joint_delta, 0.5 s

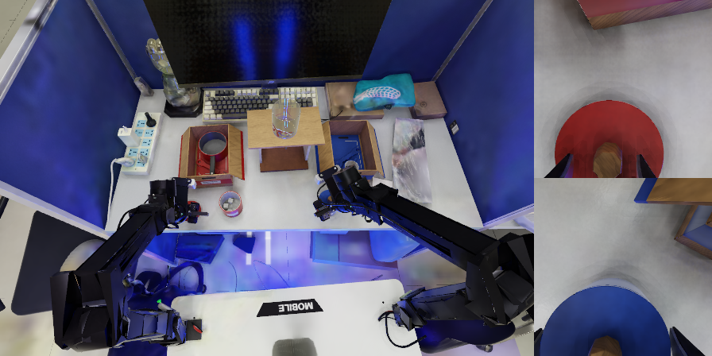R joints 26 90 51 -25 1 0, 321 -157 53, 38 17 -91, 42 -91 0, 76. L joints 0 90 46 -21 3 10, 336 292 27, 39 -7 -92, -19 -98 -1, 37. Camera 36 48 833, 44 -2 -90, -7 -100 -2

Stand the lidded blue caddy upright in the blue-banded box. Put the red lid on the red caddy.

R501495507489502504479 L499512495525504497464
